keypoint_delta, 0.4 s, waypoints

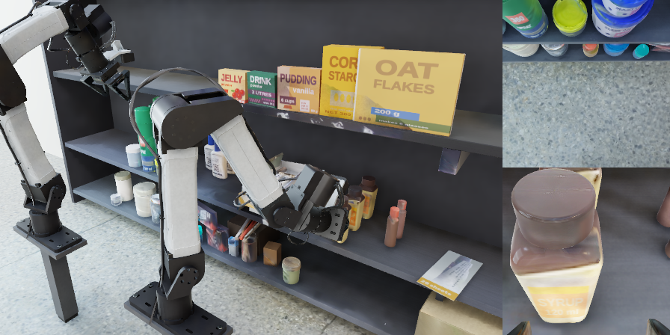R 196 478 791, 56 46 69, 79 -5 -61, 50. L -377 254 1096, 29 89 36, 80 -2 -60, 98. Camera 565, 0 40 92, 100 0 0

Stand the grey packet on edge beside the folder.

R524520454535537453520477480 L500500500
